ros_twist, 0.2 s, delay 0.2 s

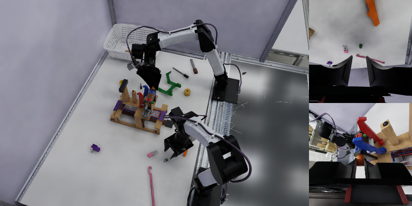R 329 -44 203, -23 94 -24, 70 -2 -71, 20. L 181 198 63, 13 12 -98, -79 61 -3, 41. Camera 126 621 1074, 16 -55 -82, -96 -28 -1

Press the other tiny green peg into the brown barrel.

right_twist: {linear: {x: 0.000, y: 0.000, z: 0.000}, angular: {x: 0.00, y: 0.00, z: 0.00}}
right_gripper: {position: 0.000}
left_twist: {linear: {x: -0.001, y: -0.001, z: 0.000}, angular: {x: 0.00, y: -0.03, z: -0.01}}
left_gripper: {position: 0.042}
